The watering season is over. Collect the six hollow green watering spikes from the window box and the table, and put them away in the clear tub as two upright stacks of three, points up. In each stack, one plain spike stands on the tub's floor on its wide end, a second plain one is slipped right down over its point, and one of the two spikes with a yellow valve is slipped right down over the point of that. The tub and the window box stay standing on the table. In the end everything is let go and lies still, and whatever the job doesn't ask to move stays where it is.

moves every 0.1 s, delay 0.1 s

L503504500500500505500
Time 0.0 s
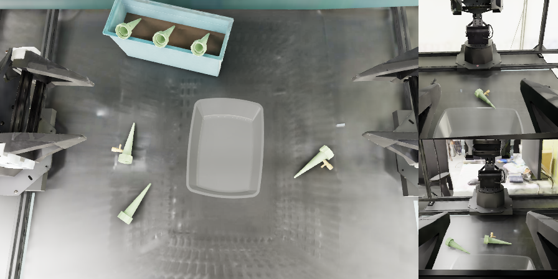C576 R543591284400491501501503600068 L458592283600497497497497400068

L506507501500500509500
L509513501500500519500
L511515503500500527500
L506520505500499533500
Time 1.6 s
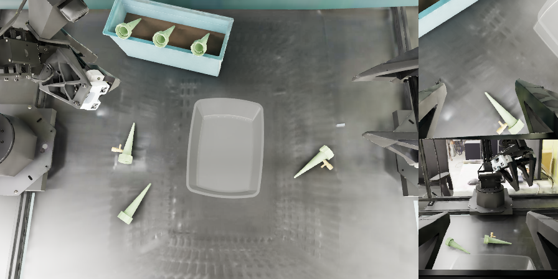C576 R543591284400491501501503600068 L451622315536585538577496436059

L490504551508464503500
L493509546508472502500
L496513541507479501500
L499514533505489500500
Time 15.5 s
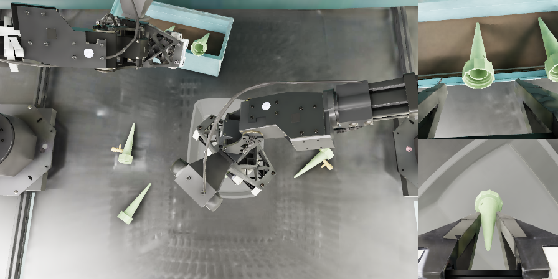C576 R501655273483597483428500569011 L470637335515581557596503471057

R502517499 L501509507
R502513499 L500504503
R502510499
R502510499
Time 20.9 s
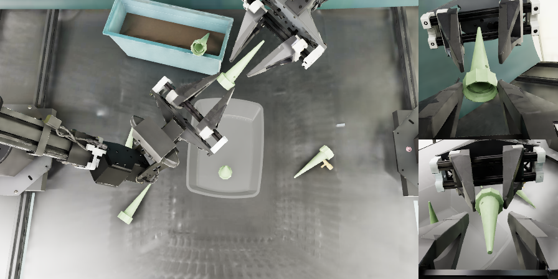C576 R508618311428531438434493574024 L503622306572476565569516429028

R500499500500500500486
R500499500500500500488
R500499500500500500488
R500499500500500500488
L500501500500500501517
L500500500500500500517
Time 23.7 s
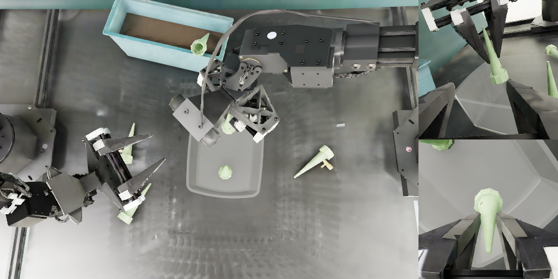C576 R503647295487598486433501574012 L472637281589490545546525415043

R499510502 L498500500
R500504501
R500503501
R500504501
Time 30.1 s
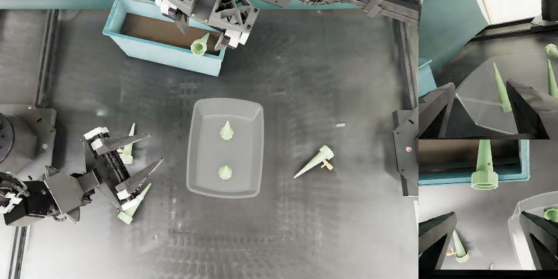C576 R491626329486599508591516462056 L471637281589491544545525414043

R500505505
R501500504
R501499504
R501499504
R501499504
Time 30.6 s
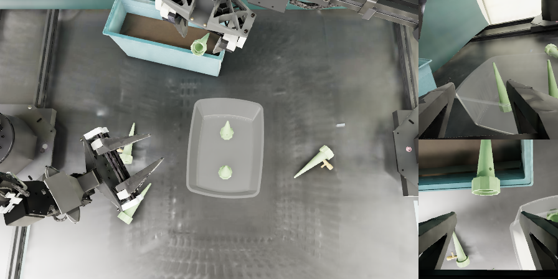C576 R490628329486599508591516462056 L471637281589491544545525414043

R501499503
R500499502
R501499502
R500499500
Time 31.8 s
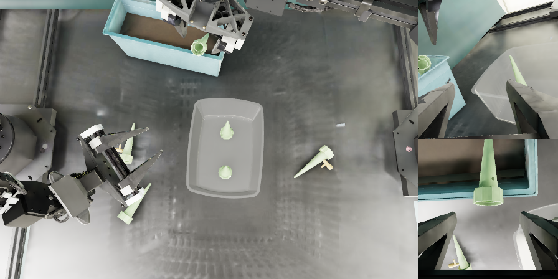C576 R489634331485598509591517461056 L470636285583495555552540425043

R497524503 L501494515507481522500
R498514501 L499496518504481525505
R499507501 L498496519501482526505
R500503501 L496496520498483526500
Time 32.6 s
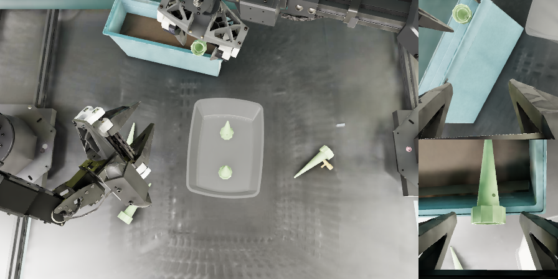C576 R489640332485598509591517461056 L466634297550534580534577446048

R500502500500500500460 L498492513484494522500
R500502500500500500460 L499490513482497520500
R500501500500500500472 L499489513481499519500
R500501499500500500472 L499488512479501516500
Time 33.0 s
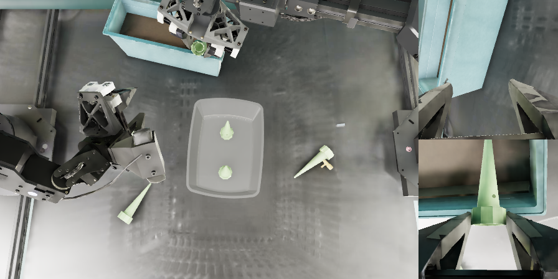C576 R489640332485598509591517461028 L462633303528563572509573433048

R501501500500500500472 L500487510478503513500
R500492500 L500488510477505511500
R499483499 L501487509476507508500
R500468500 L502487510476507504500
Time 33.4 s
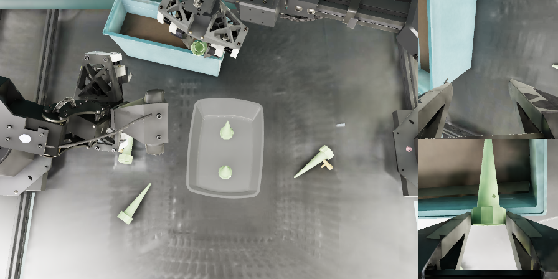C576 R489639332487599509591516461028 L458631307516584552490553416048

R498455499502499501490 L504487510475508502500
R502458497509498500490 L505487511475509498500
R506466494515497499490 L506487513475508495500
R510473488524493499490 L508487515476507490500
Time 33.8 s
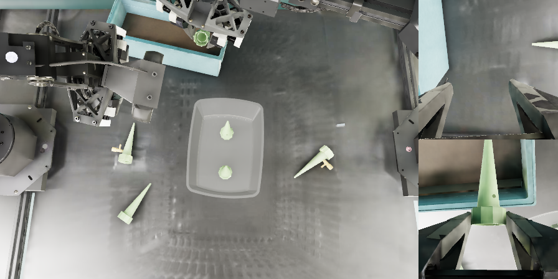C576 R491632333490599514591515461028 L456630309514596526478529407048

R513478482530489498490 L509488518476506488500
R512483480532484498490 L513486519477506483500
R510485480532480498490 L516484520477507480500
R508485482530478499490 L520484518479508477500
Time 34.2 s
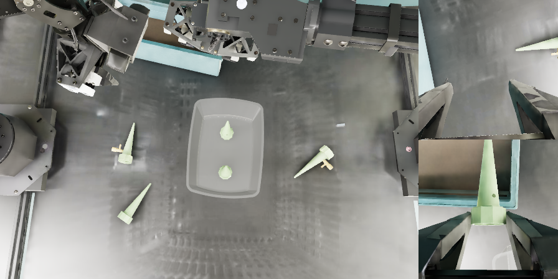C576 R496629328491589544596520479028 L456627314526597495468504405048

R507485482529476499490 L523484518479509475500
R506486480528475499490 L527484515480510472500
R504486479527473499490 L530484514481511470500
R503486477526472498490 L532485511482511469500
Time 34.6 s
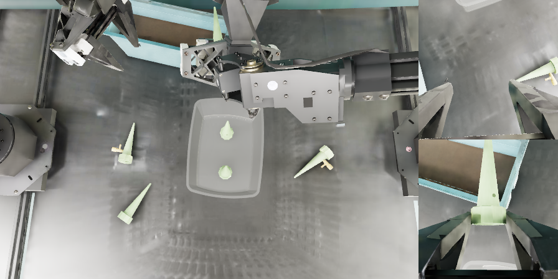C576 R499627322476569568597517517028 L462623318550579464451491413048

R503488477525471498490 L532485509482511469500
R503488476523470498490 L532484509483509468500
R502489475523469498490 L531484511484507467500
R503490475521471498490 L530484516487503467500
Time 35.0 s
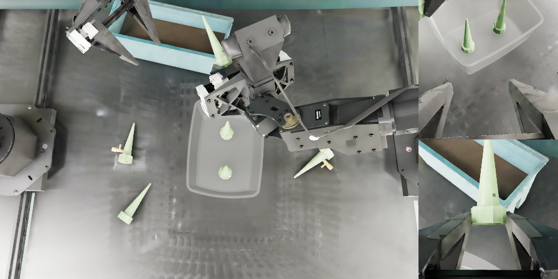C576 R501626316456553573587506548028 L470620318564552443437494423048

R502491474519472497490 L529484519489500467500
R502492479515478498490 L527488516493497474500
R502494484511483499490 L525491512495496481500
R500494490506491500490 L524495503498497489500
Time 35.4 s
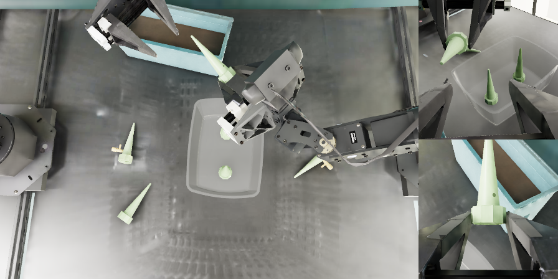C576 R502625309437541566569491572028 L478617320574521437434506425048

R499494494503495501490 L524498495499498494500
R499495495 L518498495501499497500
R499496496 L511498500
R499495496 L507498505
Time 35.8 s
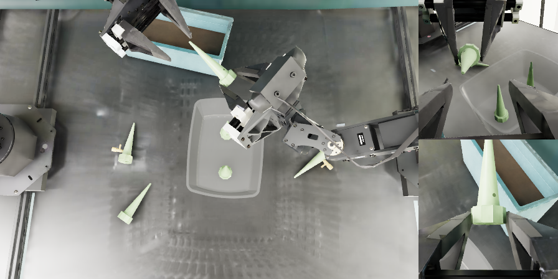C576 R502625308434540563565488575028 L484617318576516437435508424048

R499496496 L506497507
R499496496 L505497507
R499496498 L504498505
R500498500 L502499504
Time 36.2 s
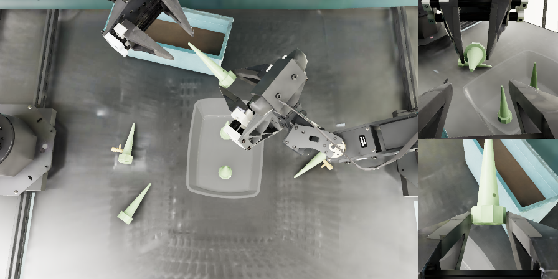C576 R502624307433539563564489576028 L485617319577516438436509424048

L501499502
hold
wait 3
L508503496
L516505491
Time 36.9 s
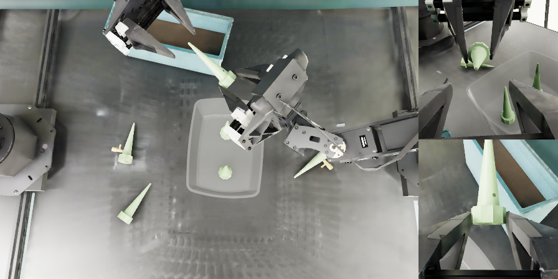C576 R502624307433538563564489576028 L485616319577515438437510423048

L523506483
L528507476
L524505478
L519503482
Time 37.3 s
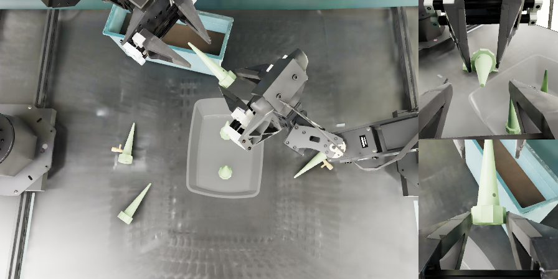C576 R502624307433538563564489576028 L493619315577515439437510423048

L510502490
L505501495
L502500498
hold
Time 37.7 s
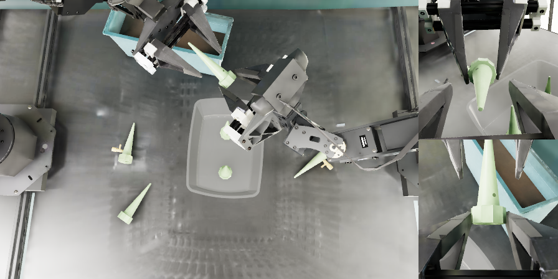C576 R502624307433538563564489576028 L496619312577515439437510423048

L500501498500500501460
L500499498500500501460
L500499498500500501465
L499499499500500500485
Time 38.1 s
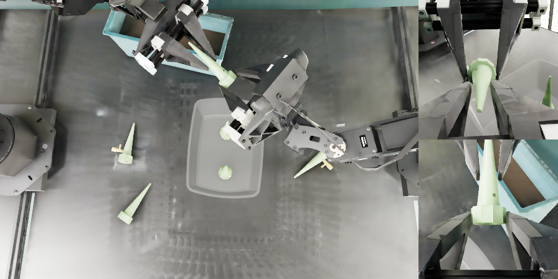C576 R502624307433538563565489575028 L497620312577516439437510423013

L499499499500500500488
L499499499500500500488
L499499500500500500488
R500500499501500499516
R500500499501500499516
R499499499500500500514
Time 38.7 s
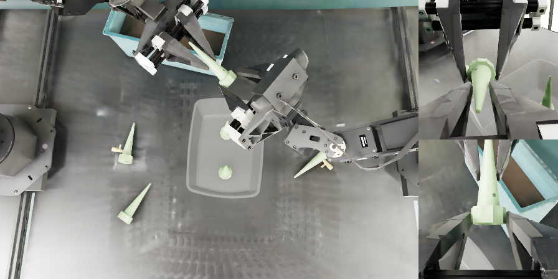C576 R502624307433538563565488576041 L497620312577516439437510423013

hold
hold
hold
hold
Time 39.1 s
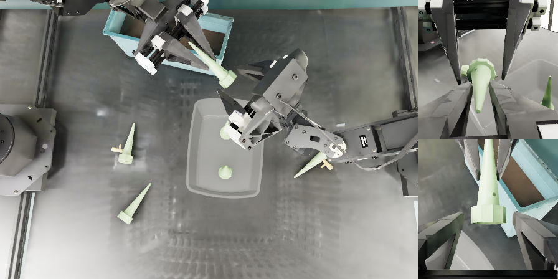C576 R502624307433539563565488576043 L497620312577516439437510423013

R505498494 L495496503
R513498490 L490493507
R524502482497502503500 L491494503503505504490
R534508478494504504500 L494497501506508509490
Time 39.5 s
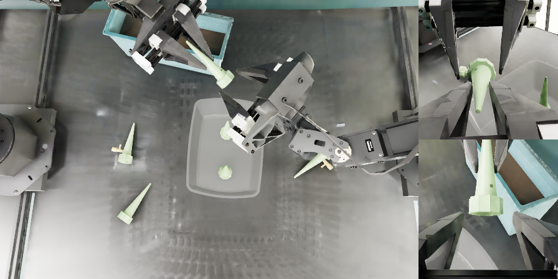C576 R504623305433538563565490575043 L495618311576517437435509424013

R543521478488509508500 L501500495512513514490
R549529479484513512500 L505501490517516518490
R551535482483514514521 L509502485521517520490
R551536484484514514521 L511505484524517521490
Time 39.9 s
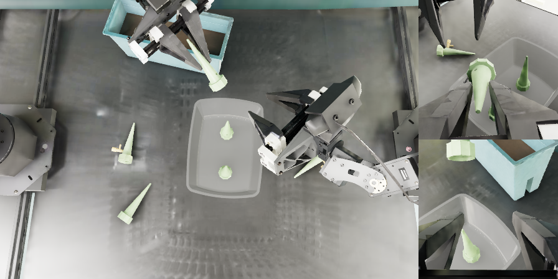C576 R518629296435540565573511567047 L494619310561539431424504435013

R548535486485512513512 L512508486526513522490
R546534488487510512500 L512511488527510522490
R536527493492506508500 L514513488528507521490
R527521497496503504500 L515513489529505520490
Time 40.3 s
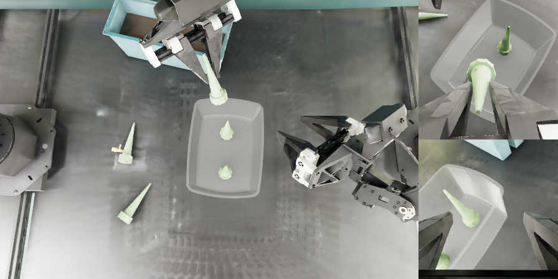C576 R533638290437541566577538551063 L497620304536572440415499448013

R517514502 L516514489529503517490
R510510503 L515515490528502514490
R507508504502501498500 L513520492521501508490
R506508505502501498500 L511525494514501504490
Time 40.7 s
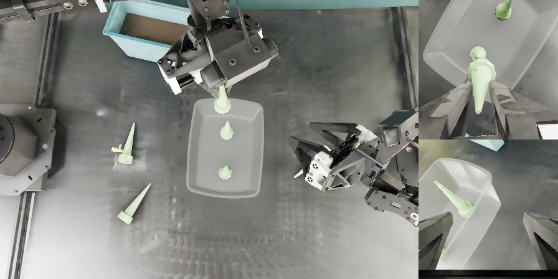C576 R537641289436541565576544548063 L501624298517593466414498450013

R505508504502501497500 L509526497507501501490
R505508504503500496500 L505529498503501501490
R504506503502500498500 L503522499
R503503502 L503515499
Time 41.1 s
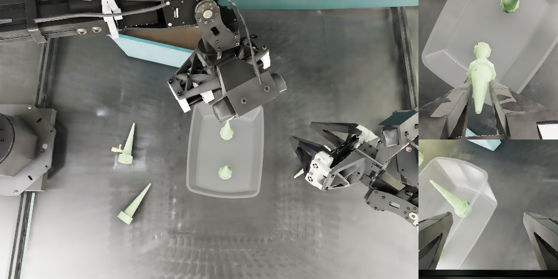C576 R538642289437541566577542547063 L502631297515595474413501450013

R501501501 L503508500
L502508501
L502507501
L502507501
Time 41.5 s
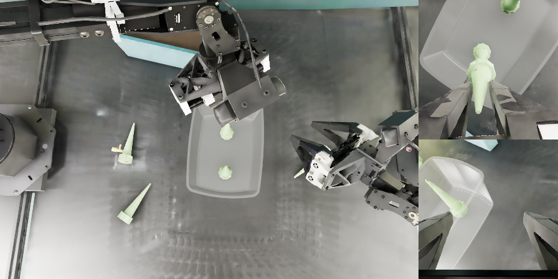C576 R539643290437541566578541548063 L503632296515595474413500450013

L502505501
L501503500
hold
hold
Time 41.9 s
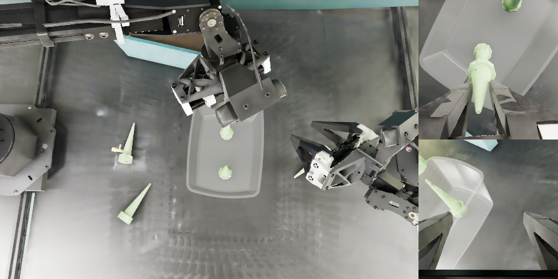C576 R539643290437541566578541548063 L503634297515596475413500451013

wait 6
L501506498
L501513497
L500520496500501500490
L500524496
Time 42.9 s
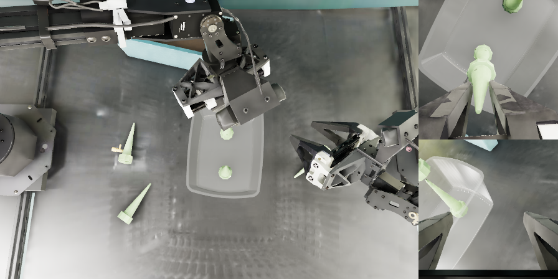C576 R539643290437541566577541548063 L503636296515596475413501451013

L501525498
L501525499
L500519499
L500514500
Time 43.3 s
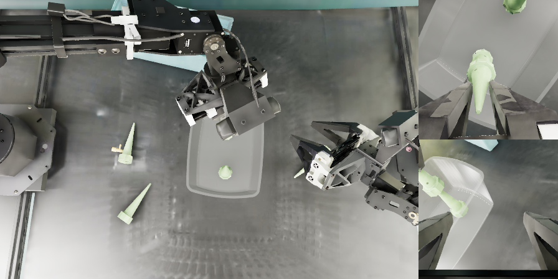C576 R539643290437541566577541548063 L503645295514596475412501452013

L500507500
L500502500
hold
hold
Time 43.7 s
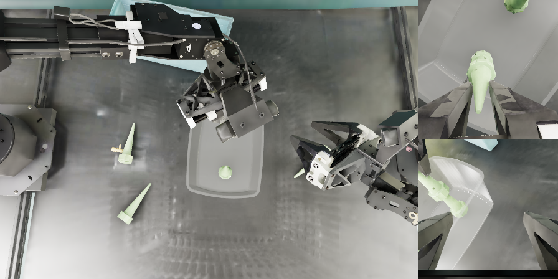C576 R539643290437541566577541548063 L503647295515596475412501452013

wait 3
R501501500497503499500 L500500500500500500526
R501501499495506499500 L500501500500500500526
R501503496488513499500 L500500500500500500520
R501503493483519500500
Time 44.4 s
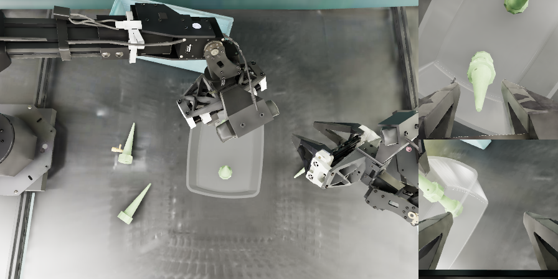C576 R540644290441544568580542543063 L503647295515596475412501452036

R501504491478523499500 L499491503
R502504491477525498500 L498482504
R503505490475526498484 L495467509500501499500
R503505488475527498484 L494452513
